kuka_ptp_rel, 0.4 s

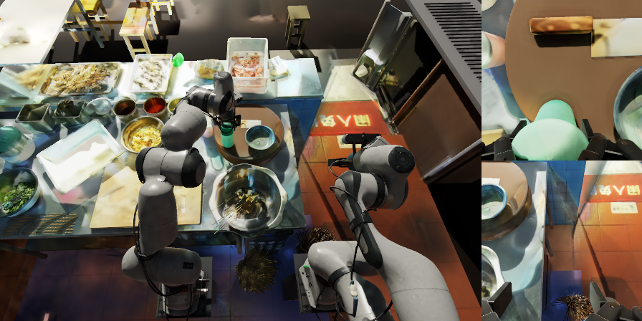R joints -2 -64 -9 -164 -5 128 -6, 347 -362 391, 48 1 -88, -2 -100 -2, 89. L joints -7 38 -13 -80 7 116 -16, 686 95 184, -2 -2 -100, -8 -100 2, 67. Camera -122 49 1249, 50 -1 -87, -3 -100 0

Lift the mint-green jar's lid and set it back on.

L: PTP_REL {A1 0.13, A2 -0.16, A3 0.08, A4 -2.05, A5 -0.09, A6 1.91, A7 -0.35}
L: GRIP(28.0)
